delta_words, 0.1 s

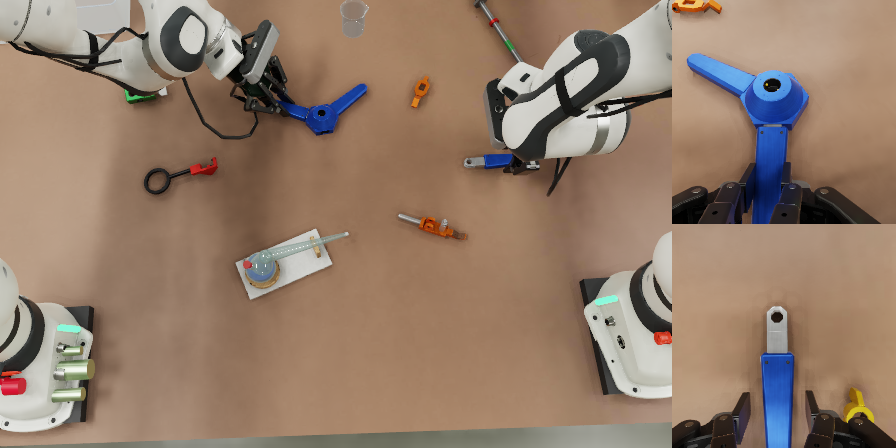R 328 1045 523, -14 99 -1, -6 0 100, 50. L -123 1050 649, 56 81 -20, -33 0 -95, 26. Camera 1067, -2 94 34, 100 2 0

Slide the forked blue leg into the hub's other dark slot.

R left 1 down 3 tipaway 0 close 40 L right 0 tipaway 0 close 26
